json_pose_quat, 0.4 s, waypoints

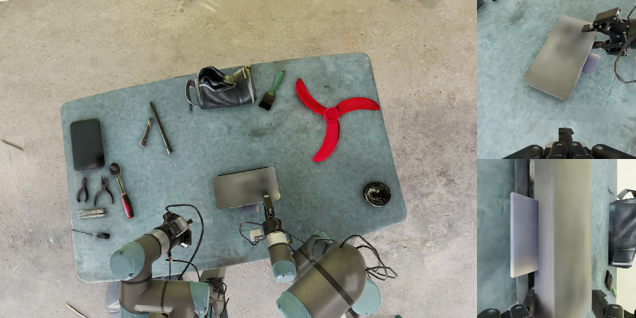R 371 -29 66, 83 0 -56, 56 0 83, 62. L 336 257 250, 16 -34 -93, -90 -43 0, 0. Camera 390 76 1233, 13 -2 -99, -17 -99 0
{"right": {"position": [0.371, -0.029, 0.066], "rotation": [0.331, 0.623, 0.627, 0.332], "gripper": 0.062}, "left": {"position": [0.336, 0.257, 0.250], "rotation": [0.104, 0.829, -0.526, 0.161], "gripper": 0.000}}

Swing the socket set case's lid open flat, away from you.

{"right": {"position": [0.383, -0.029, 0.100], "rotation": [0.328, 0.624, 0.627, 0.330]}}
